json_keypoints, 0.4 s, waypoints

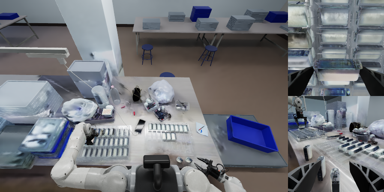R 147 -389 125, 60 78 -16, 79 -61 -3, 50. L 323 536 119, 0 1 -100, -100 -4 0, 74. Camera -46 59 1202, 64 0 -76, 1 -100 0
{"right": {"points": [74.9, -482.6, 144.0, 119.2, -367.1, 125.7, 174.5, -410.0, 123.3]}, "left": {"points": [323.7, 535.2, 239.2, 276.7, 534.0, 119.3, 370.3, 537.7, 119.2]}}

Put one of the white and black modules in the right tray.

{"right": {"points": [74.8, -482.7, 143.8, 119.0, -367.1, 125.6, 174.6, -410.1, 123.3]}, "left": {"points": [373.4, 444.3, 276.0, 343.5, 435.8, 153.3, 423.6, 434.4, 160.3]}}
